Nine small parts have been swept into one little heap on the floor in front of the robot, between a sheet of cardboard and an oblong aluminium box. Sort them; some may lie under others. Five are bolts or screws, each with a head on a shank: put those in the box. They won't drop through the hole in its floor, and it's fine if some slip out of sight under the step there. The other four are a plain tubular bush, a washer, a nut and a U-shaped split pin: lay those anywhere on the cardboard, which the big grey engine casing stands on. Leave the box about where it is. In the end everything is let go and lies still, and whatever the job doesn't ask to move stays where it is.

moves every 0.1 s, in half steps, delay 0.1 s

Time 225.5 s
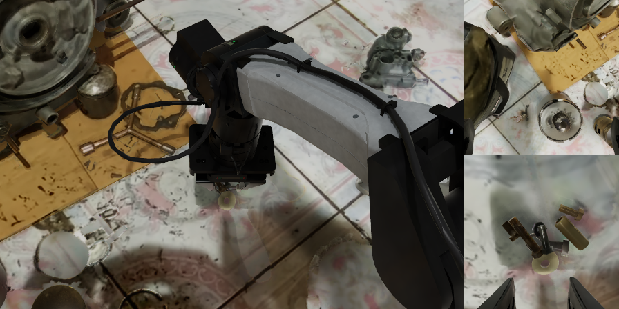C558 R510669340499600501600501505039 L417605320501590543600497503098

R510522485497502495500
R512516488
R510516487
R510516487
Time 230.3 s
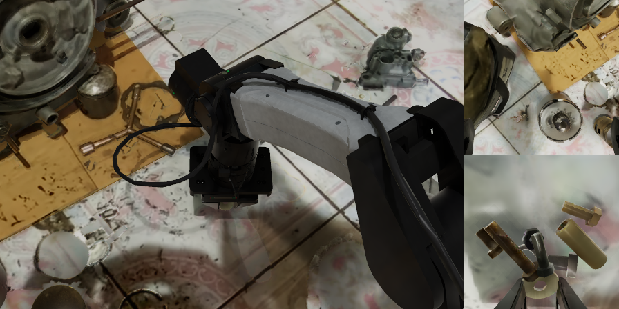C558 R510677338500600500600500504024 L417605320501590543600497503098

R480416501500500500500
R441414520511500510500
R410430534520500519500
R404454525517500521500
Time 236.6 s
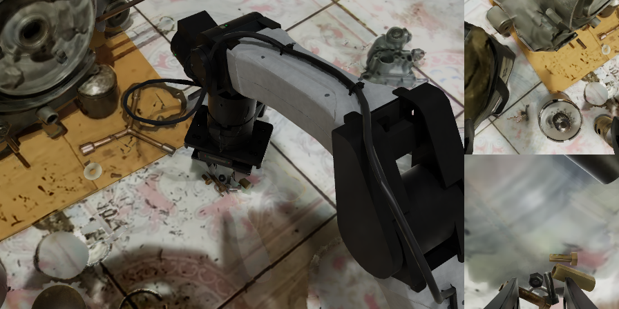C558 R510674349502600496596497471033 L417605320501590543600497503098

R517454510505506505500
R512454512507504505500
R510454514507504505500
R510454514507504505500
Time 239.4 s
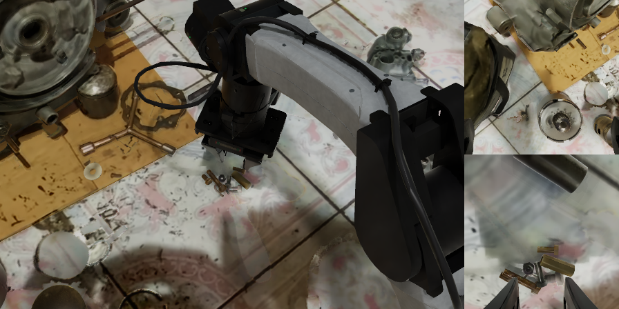C558 R513668351499600499595500468033 L417605320501590543600497503098

R518528499
R515522492495498495500
R511518492
R511516492
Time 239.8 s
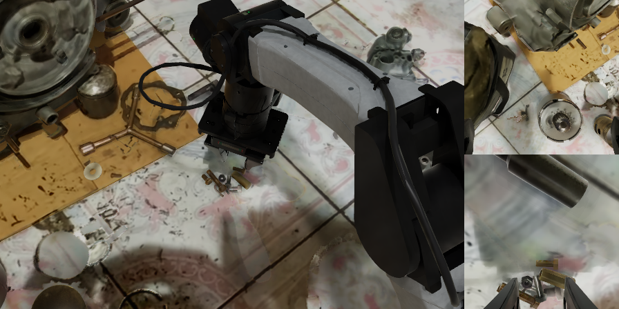C558 R514670352499600500595501467033 L417605320501590543600497503098

R511514492
R511514492
R509520493
R506524499
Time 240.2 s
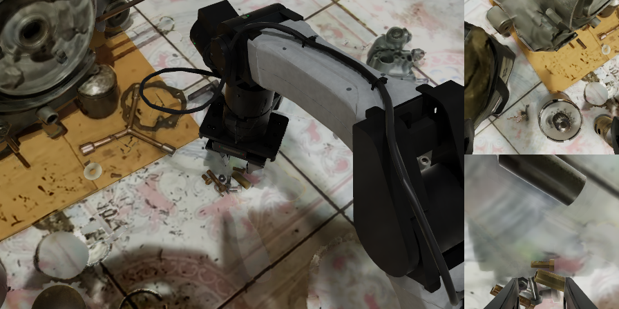C558 R514672351500600498595499468033 L417605320501590543600497503098

R506520499
R506518499
R506518499
R506520499
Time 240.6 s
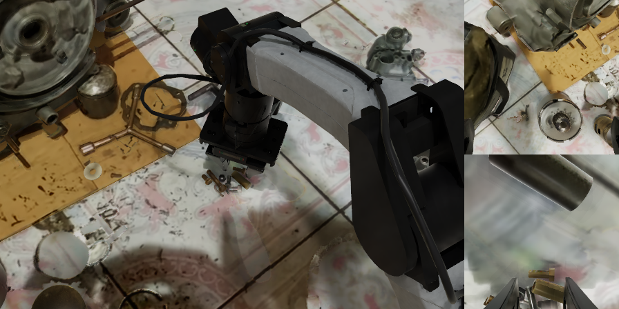C558 R514675351500600498595499469033 L417605320501590543600497503098

R506520499
R506520499
R506514501
R506510499
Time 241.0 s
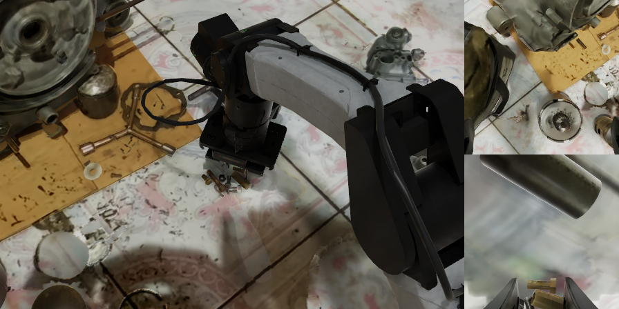C558 R514677351500600498595499469033 L417605320501590543600497503098

R506510499
R506510499
R506510499
R506510499
R506510499
R506510499
R506510499500502500495
R506510499500502500495
R508510497500502498494
R507510497498502498494
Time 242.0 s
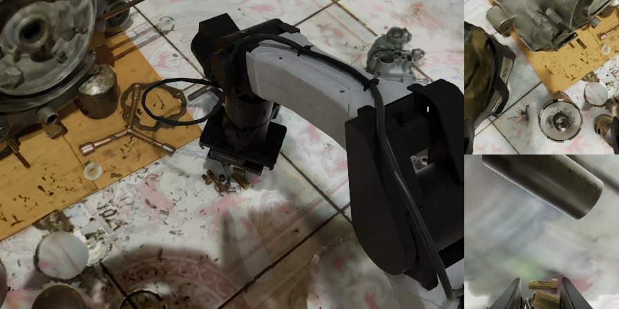C558 R514677351499600498595500469028 L417605320501590543600497503098

R506510499498500498494
R504510499498500498494
R504510499498500498494
R503510496498500498494
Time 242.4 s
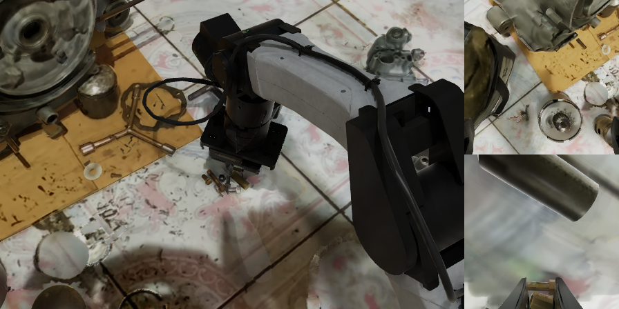C558 R515677351500600499595500469019 L417605320501590543600497503098

R503510496498500498494
R503510496498500498495
R503510496498500498495
R503510496498500498507
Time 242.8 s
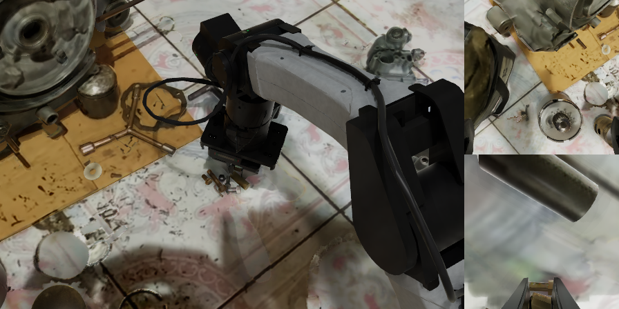C558 R515677351500600499595500469018 L417605320501590543600497503098

R503510496
R503510496
R503510496
R505510497
R503510496
R503510496
R505510497
R492494517508500503500
R481478536517500508500
R487450535515500508500
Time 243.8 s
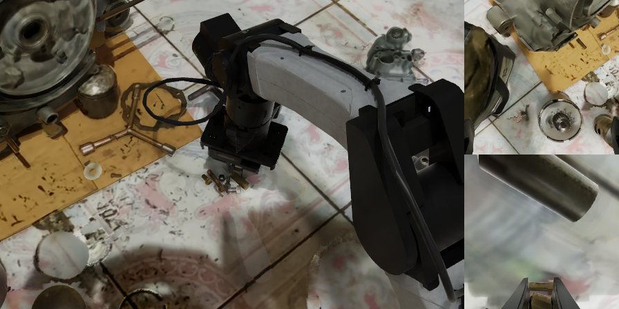C558 R514677352499600500595501469018 L417605320501590543600497503098

R499424522509500505500
R539398508506494501500
R570382504508486501500
R585386502510482503500
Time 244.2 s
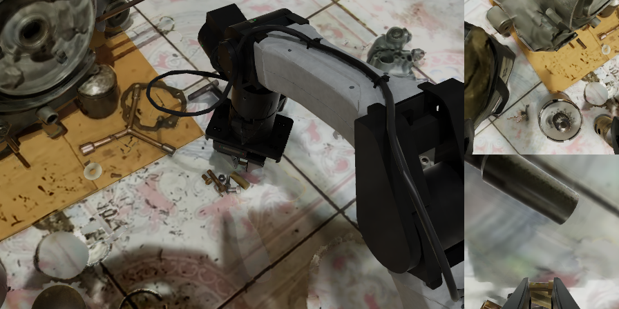C558 R518673352500600498595499469018 L417605320501590543600497503098

R583400500512480504500
R579426487506478501500
R557448484504480501500
R559450486504482501500
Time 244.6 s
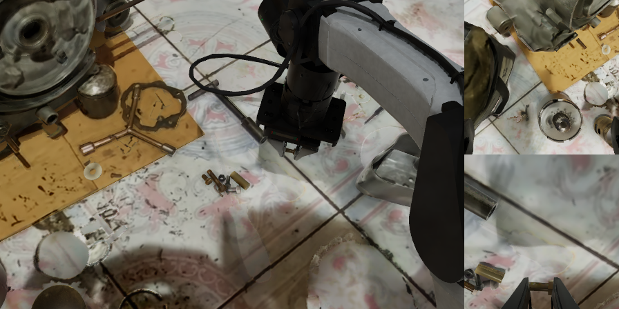C558 R532663351500600498597499475018 L417605320501590543600497503098

R564444487506482501500
R577438487506480501500
R556442492508484501500
R558446492510482501500
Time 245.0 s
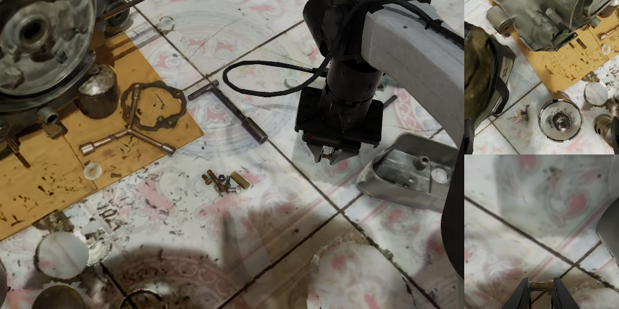C558 R544661349501600495598498481018 L417605320501590543600497503098

R564450491510480501500
R580450491510480501500
R584452492510478501500
R582456490510476501500
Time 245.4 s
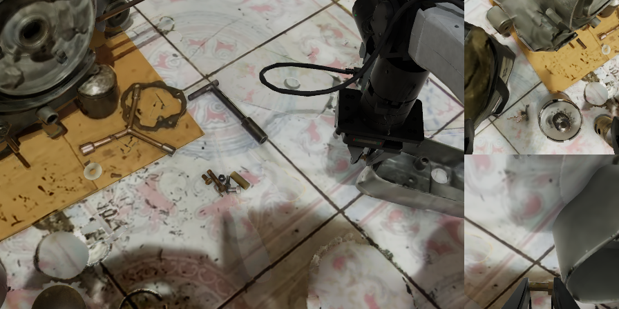C558 R556658348500600495599499487018 L417605320501590543600497503098

R582460490510476501500
R582460490510476501500
R582462490510476499500
R580462489510474499500
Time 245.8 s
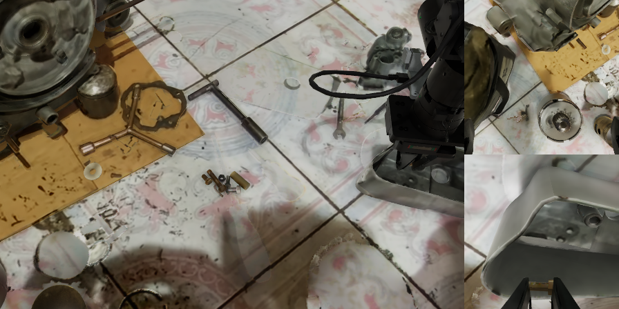C558 R571658346499600494600501495018 L417605320501590543600497503098

R578476489510478499500
R576490491510484499500
R570496492510488499500
R545508496508490497500
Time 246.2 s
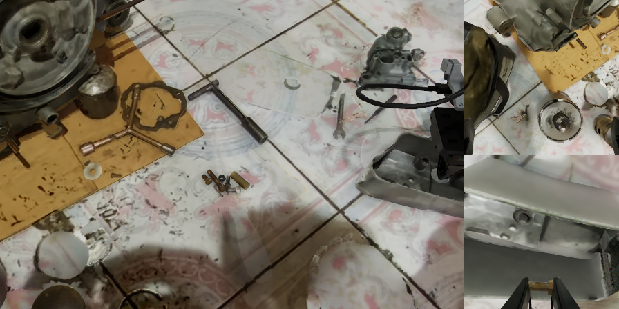C558 R585660344498600495600502501018 L417605320501590543600497503098

R522518499508490497500
R506522499506492499500
R504518499504496499500
R506514501
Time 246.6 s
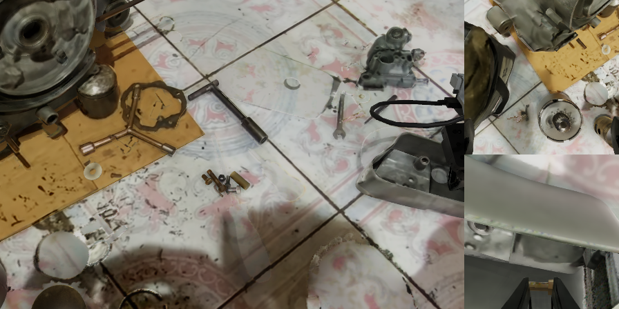C558 R589665343499600497600501504018 L417605320501590543600497503098

R504512501
R504512501
R502506500
R502506502
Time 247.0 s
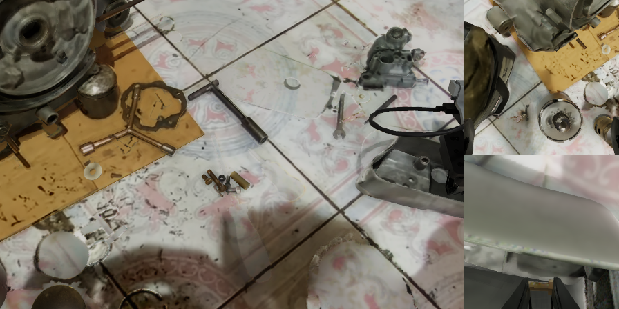C558 R590668343499600498600501505018 L417605320501590543600497503098

R501508504
R501508504
R502506502
R503504507
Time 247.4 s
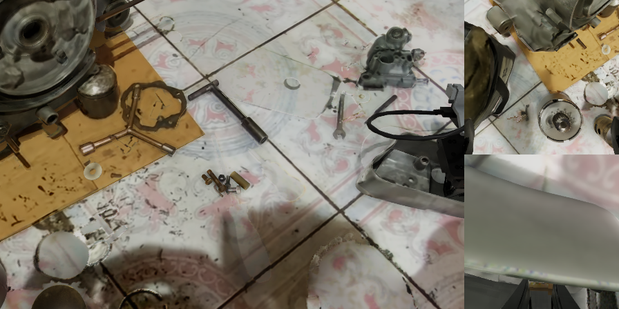C558 R590671343499600498600501505018 L417605320501590543600497503098

R503500507502498500514
R503496505500500500506
R501492504
R501492506
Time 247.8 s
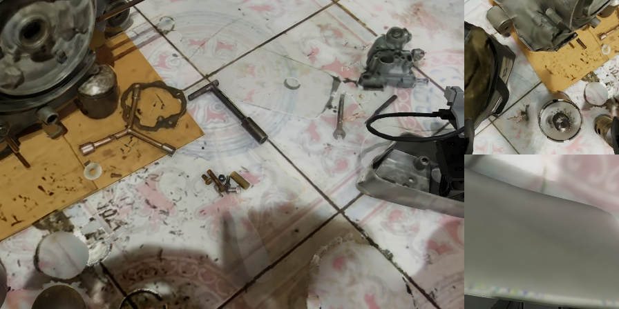C558 R590672343499600498600501505025 L417605320501590543600497503098

R501490506
R501490506
R501490506
R501490508
R503490508
R501490508
R501492506
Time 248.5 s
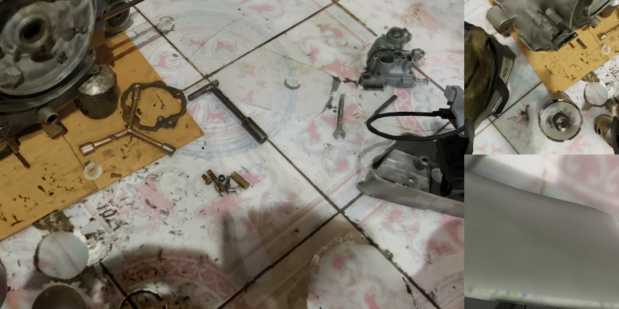C558 R590672344499600498600501505024 L417605320501590543600497503098

R500494502
R500496502
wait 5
R503468508506498499500
R504438517508498497500
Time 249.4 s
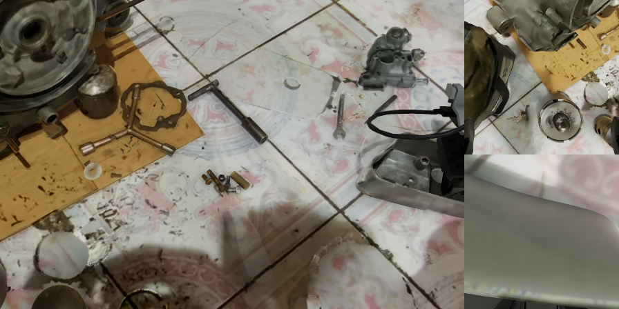C558 R590671344499600498600501505024 L417605320501590543600497503098

R485404520510488497500
R465380519512476498500
R439406514510472497500
R415442512510470499500
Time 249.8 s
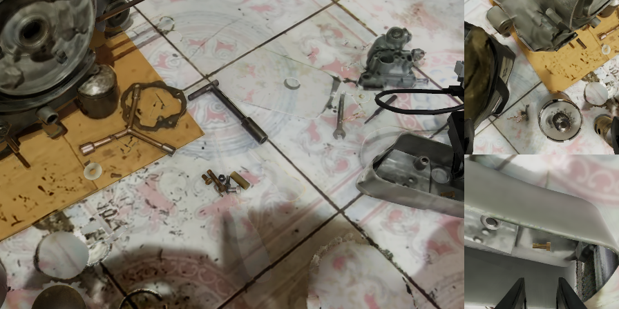C558 R588658345499600498600501509024 L417605320501590543600497503098

R407474503502470500500
R434488497500480500500
R434488499502482500500
R425488499502482500500
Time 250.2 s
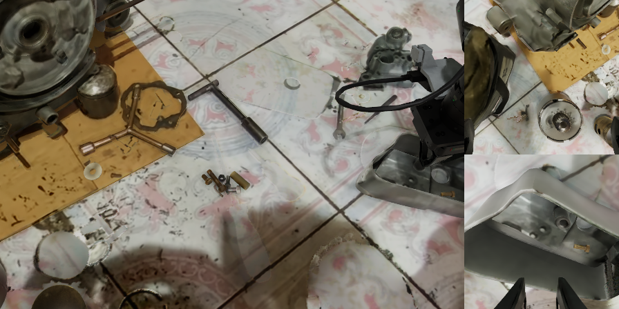C558 R576654346500600499597501523024 L417605320501590543600497503098

R409490497502478500500
R432490498504484501500
R436494499504486501500
R430498498502484500500
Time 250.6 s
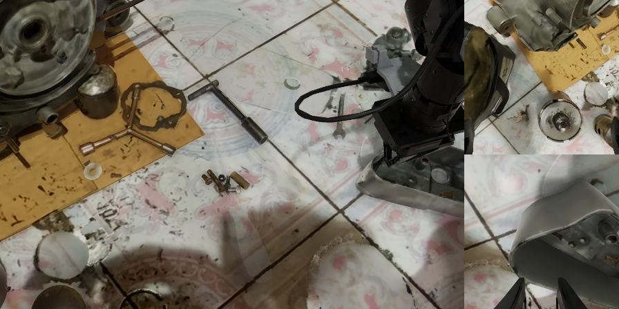C558 R564654346500600498594501534024 L417605320501590543600497503098

R411502497500480500500
R434502499500486500500
R437514501500486500500
R431526500498484500500
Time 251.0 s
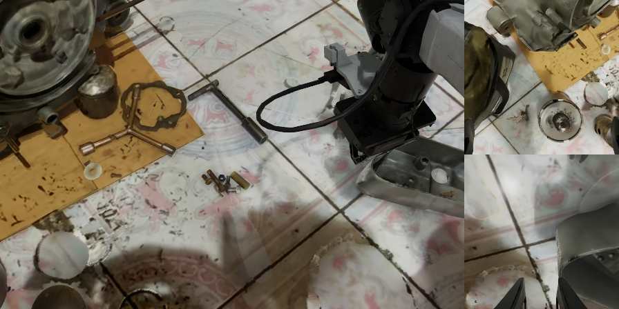C558 R553653346500600500590500543024 L417605320501590543600497503098

R413536500496480499500
R435532501496484499500
R437532501498486500500
R431532504500484500500
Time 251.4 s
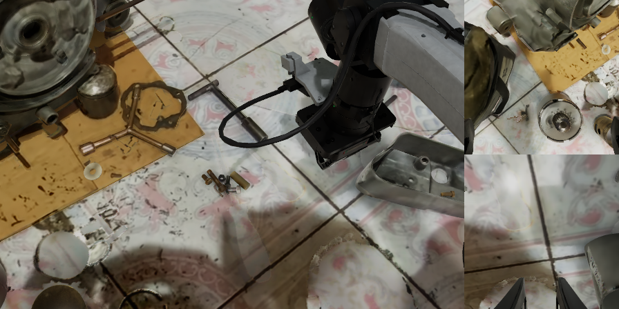C558 R542656345500600499586501551024 L417605320501590543600497503098

R412538506498480500500
R433534501496484499500
R435536501498484500500
R429534502498484500500
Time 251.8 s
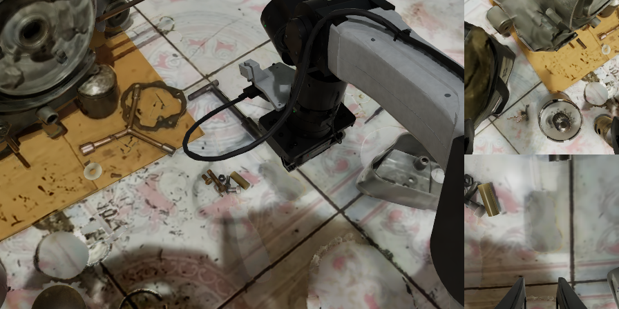C558 R531659346500600499581501559024 L417605320501590543600497503098

R417538502498480500500
R434536499498484500500
R446532496498486498500
R452528499498488500500
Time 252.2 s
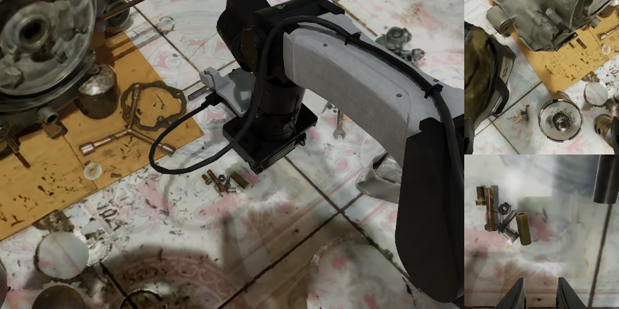C558 R521663346500600499575500566024 L417605320501590543600497503098

R452528499498488500500
R458530496496488497500
R464528497496490497500
R468524495496492497500
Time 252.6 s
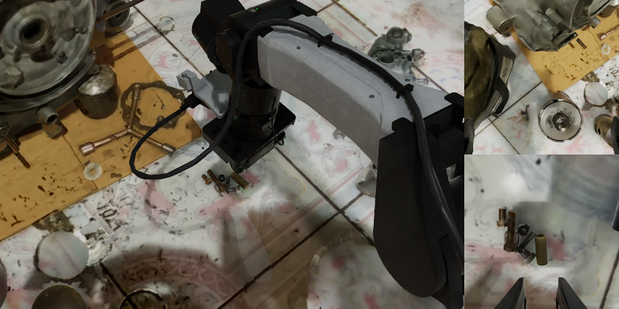C558 R514664347500600500572500570024 L417605320501590543600497503098

R473524494496492497500
R475524492496492497500
R477524491496492497500
R477526491496492497500
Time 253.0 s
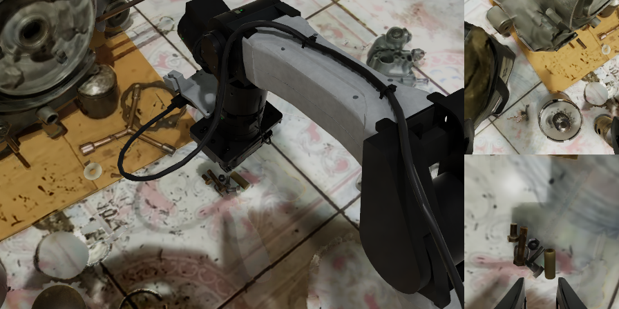C558 R511665348499600501570500572024 L417605320501590543600497503098

R481522491496492497500
R487522490496494497500
R491520493496494497500
R491520491494496497500
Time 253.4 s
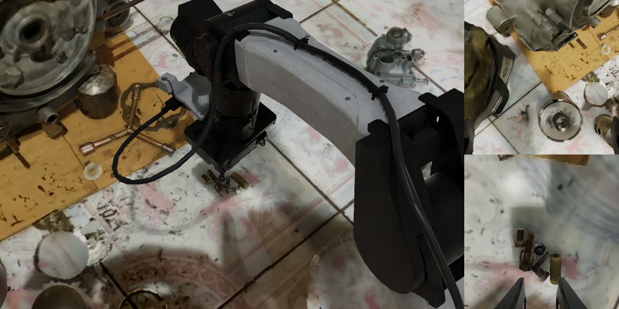C558 R509666348499600501569500572024 L417605320501590543600497503098

R491520491494496497500
R491520491496494497500
R493518491496496497500
R497510492
R501508494
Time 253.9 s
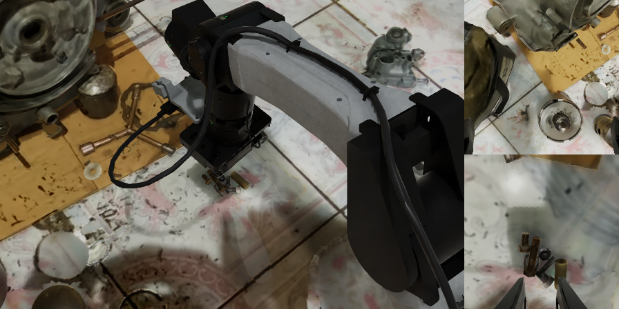C558 R508667347500600500568500574024 L417605320501590543600497503098

R502504498
hold
hold
R495514491500488500500
R492522487500478500500
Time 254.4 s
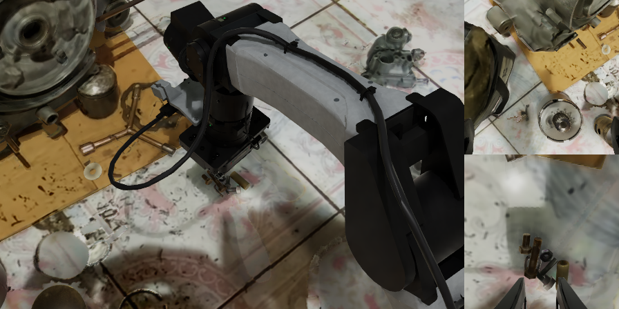C558 R508668347500600499567500574024 L417605320501590543600497503098

R493526481498474500500
R496518485498480498500
R501510492498490500500
R503508494
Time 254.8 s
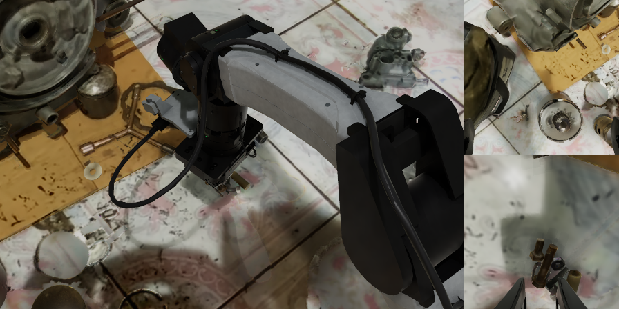C558 R507671345500600499559501581024 L417605320501590543600497503098

R503508494
R503508494
R503508494
R503512496
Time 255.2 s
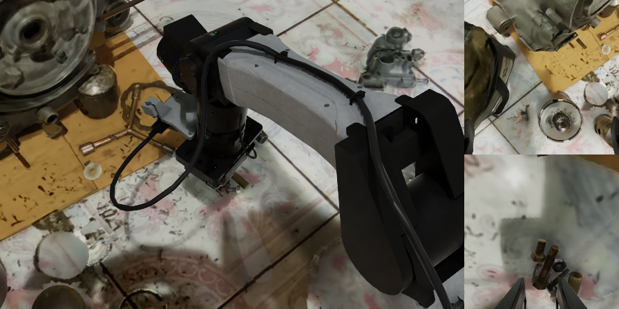C558 R507671345501600499558501582024 L417605320501590543600497503098

R503514496
R502510498
R502510498
R500512500
